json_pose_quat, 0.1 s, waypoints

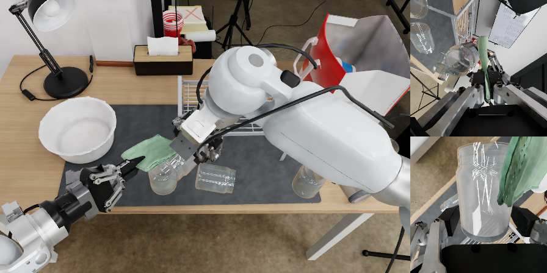R 546 7 262, 21 25 -94, 62 71 33, 75. L 477 103 326, 70 -70 -16, 40 20 90, 6. Camera 153 14 857, 58 -6 -81, -5 -100 4
{"right": {"position": [0.546, 0.007, 0.262], "rotation": [0.058, 0.346, 0.923, 0.156], "gripper": 0.075}, "left": {"position": [0.477, 0.103, 0.326], "rotation": [0.640, 0.624, 0.434, 0.112], "gripper": 0.006}}

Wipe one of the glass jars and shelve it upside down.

{"right": {"position": [0.547, 0.009, 0.267], "rotation": [0.060, 0.345, 0.924, 0.154], "gripper": 0.035}, "left": {"rotation": [0.641, 0.621, 0.438, 0.109], "gripper": 0.000}}
